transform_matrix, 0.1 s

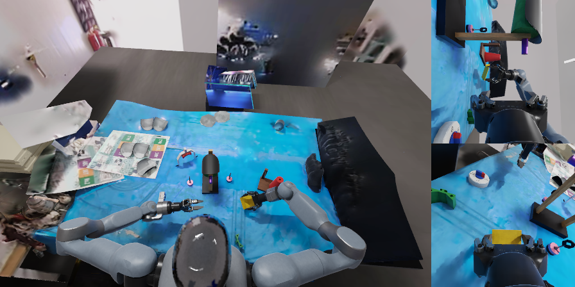R 411 -200 71, 0 69 -72, 86 37 35, 71. L 347 45 172, 17 -99 0, 0 0 100, 85. Camera -56 -20 1242, 62 1 -79, 6 -100 3
right matrix: -0.507 0.862 -0.001 0.411 0.622 0.367 0.692 -0.200 0.597 0.350 -0.722 0.071; gripper: 0.071
left matrix: 0.985 0.003 0.171 0.347 0.171 0.003 -0.985 0.045 -0.003 1.000 0.002 0.172; gripper: 0.085

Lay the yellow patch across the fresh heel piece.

right matrix: -0.616 0.786 0.053 0.399 0.536 0.369 0.760 -0.170 0.577 0.496 -0.648 0.087; gripper: 0.060
left matrix: 0.985 0.003 0.171 0.347 0.171 0.001 -0.985 0.045 -0.003 1.000 0.001 0.172; gripper: 0.086
